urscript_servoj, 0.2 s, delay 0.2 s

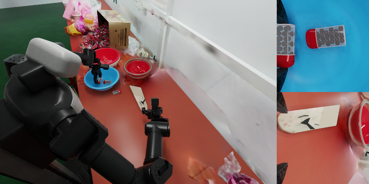R joints -21 -49 40 -99 -42 23 12, 530 -156 101, 61 56 -56, 68 -73 0, 91. L joints -75 50 -101 -63 29 41 -49, 491 449 34, 1 0 -100, -84 -54 0, 78. Camera -18 -500 966, 51 44 -73, 65 -76 0
servoj([-0.3652, -0.8607, 0.6960, -1.7210, -0.7325, 0.4065, 0.2161]) # right
rq_move(3) # right
servoj([-1.3026, 0.8698, -1.7643, -1.0980, 0.5071, 0.7198, -0.8626]) # left
rq_move(39) # left

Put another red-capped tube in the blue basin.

rq_move(1) # right
servoj([-1.2778, 0.8505, -1.7608, -1.0518, 0.4961, 0.6936, -0.8688]) # left
rq_move(73) # left
